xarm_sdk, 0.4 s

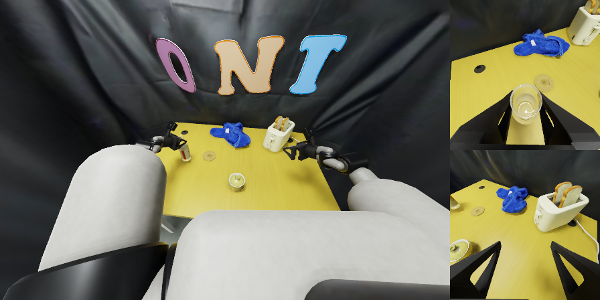R 526 -280 231, 78 36 -50, 42 -91 0, 89. L 628 318 181, 69 -50 -52, -58 -81 0, 42. Base. Camera 62 61 682, 70 0 -72, 1 -100 0
right.set_servo_cartesian([526.2, -280.3, 231.0, -179.6, -59.9, 24.4])
right.set_gripper_position(844)
left.set_servo_cartesian([628.1, 317.7, 180.8, 179.7, -58.6, -35.2])
left.set_gripper_position(400)
base.move(0.0, 0.0, 0.0)

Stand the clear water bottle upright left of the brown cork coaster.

right.set_servo_cartesian([526.2, -280.3, 231.1, -179.6, -59.9, 24.4])
left.set_servo_cartesian([669.5, 339.0, 173.3, 179.7, -58.6, -31.3])
left.set_gripper_position(0)
base.move(-0.1, 0.0, 0.0)
